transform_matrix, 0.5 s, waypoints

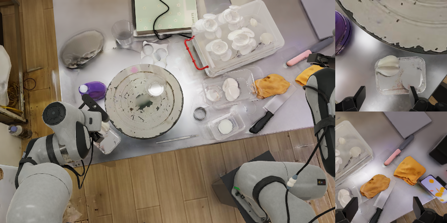R 234 -624 351, 24 -24 -94, -71 -71 0, 89. L 468 147 89, 0 -10 -99, -96 -29 3, 76. Camera 143 -4 1302, 20 -11 -97, -47 -88 0
right matrix: 0.667 -0.707 0.238 0.234 -0.664 -0.708 -0.241 -0.624 0.339 0.003 -0.941 0.351; gripper: 0.089
left matrix: 0.288 -0.958 0.003 0.468 -0.953 -0.287 -0.101 0.147 0.098 0.026 -0.995 0.089; gripper: 0.076

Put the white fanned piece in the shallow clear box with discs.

right matrix: 0.666 -0.707 0.238 0.234 -0.665 -0.707 -0.241 -0.624 0.339 0.003 -0.941 0.351; gripper: 0.090
left matrix: 0.268 -0.963 0.011 0.480 -0.960 -0.268 -0.083 0.131 0.083 0.012 -0.996 0.058
